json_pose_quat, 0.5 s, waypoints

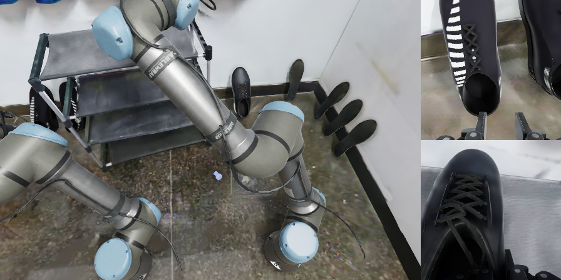R 598 131 631, 59 8 -80, 23 -97 8, 13. L 611 822 171, 68 -6 -73, -15 -99 -6, 33. Camera -111 -9 1007, 57 -4 -82, -8 -100 -1
{"right": {"position": [0.598, 0.131, 0.631], "rotation": [0.000, 0.941, 0.123, 0.316], "gripper": 0.013}, "left": {"position": [0.611, 0.822, 0.171], "rotation": [0.001, 0.927, -0.083, 0.365], "gripper": 0.033}}

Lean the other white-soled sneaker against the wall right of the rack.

{"right": {"position": [0.598, 0.132, 0.632], "rotation": [0.001, 0.941, 0.122, 0.316], "gripper": 0.000}}
